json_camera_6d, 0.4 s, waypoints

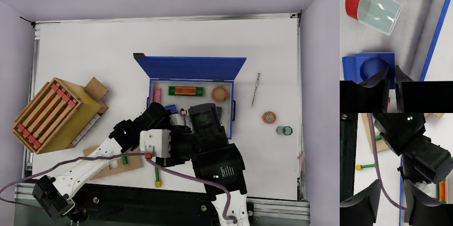R -18 84 591, -76 5 64, 3 -99 11, 38. L 16 44 834, 73 -5 68, 20 97 -13, 8. Camera 896, -13 -5 -99
{"right": {"position": [-0.018, 0.084, 0.591], "rotation": [-0.645, -0.098, -0.757, 0.028, -0.994, 0.106], "gripper": 0.038}, "left": {"position": [0.016, 0.044, 0.834], "rotation": [0.657, -0.234, -0.717, 0.199, 0.971, -0.135], "gripper": 0.008}}

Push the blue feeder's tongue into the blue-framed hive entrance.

{"right": {"position": [-0.018, 0.083, 0.591], "rotation": [-0.646, -0.100, -0.757, 0.028, -0.994, 0.107], "gripper": 0.038}, "left": {"position": [0.011, 0.039, 0.781], "rotation": [0.639, -0.225, -0.736, 0.199, 0.972, -0.125], "gripper": 0.000}}
